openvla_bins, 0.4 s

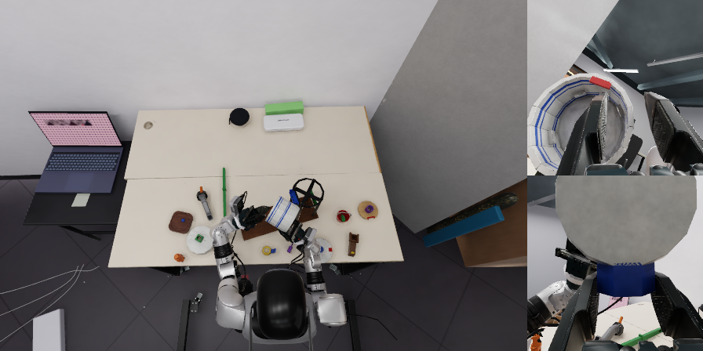R 64 159 930, -66 -65 -38, 49 -75 45, 44. L 5 119 846, 72 -35 -60, -38 52 -76, 34. Camera 1116, -1 -44 -90

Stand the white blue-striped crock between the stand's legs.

128 128 128 128 128 128 99 135 131 126 128 129 129 105
